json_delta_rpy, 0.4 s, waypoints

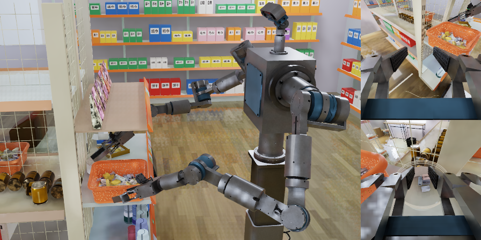R 750 -281 68, 79 32 -53, 37 -93 -1, 34. L 602 213 148, 62 -59 -51, -69 -72 0, 62. Base. Camera 525 1461 886, -10 -93 -34, -99 10 0

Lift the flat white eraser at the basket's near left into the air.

{"right": {"position": {"x": -65.4, "y": -19.5, "z": 47.4}, "rotation": {"roll": 2.7, "pitch": -6.1, "yaw": -0.3}, "grip": 0.37}, "left": {"position": {"x": -30.6, "y": -43.0, "z": -9.5}, "rotation": {"roll": 6.4, "pitch": 7.4, "yaw": 20.5}, "grip": 0.66}, "base": {"forward": 0.0, "left": 0.0, "turn_left": 0.1}}
